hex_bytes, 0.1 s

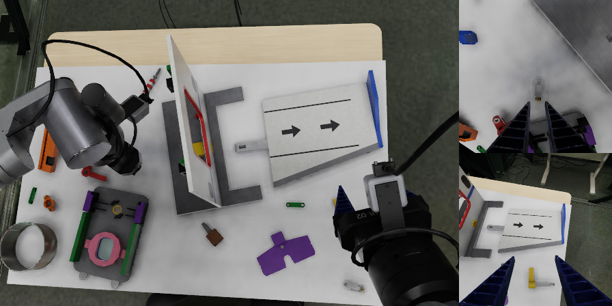R 119 655 85, -17 67 73, 97 0 23, 60. L -325 814 166, -5 100 3, 82 6 -57, 23. Camera 856, -13 97 21, 99 13 0

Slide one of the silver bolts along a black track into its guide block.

8008008008008008006A58067FC823800800800CA6
